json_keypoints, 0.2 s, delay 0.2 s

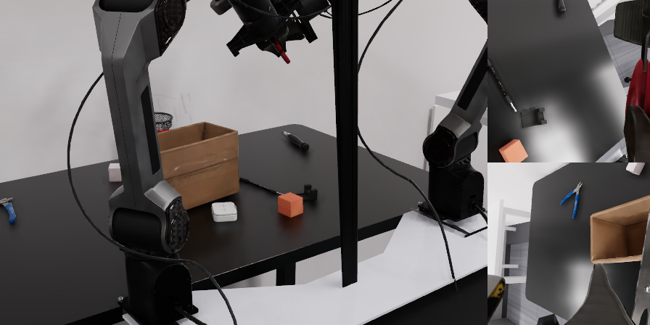R 283 -87 329, 43 73 -54, 9 -63 -77, 40. L 220 -74 311, 36 -68 -64, -36 -74 57, 8. Camera -781 664 531, 79 -52 -33, -55 -83 0
{"right": {"points": [232.3, -174.5, 393.9, 280.7, -68.4, 352.4, 286.3, -106.4, 305.7]}, "left": {"points": [176.6, 7.6, 388.3, 215.2, -83.9, 319.4, 225.2, -63.5, 303.5]}}

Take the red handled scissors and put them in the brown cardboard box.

{"right": {"points": [226.7, -182.7, 399.6, 276.3, -77.1, 357.9, 282.2, -116.4, 310.8]}, "left": {"points": [178.6, 10.6, 387.8, 220.0, -76.9, 316.2, 226.8, -62.0, 304.7]}}
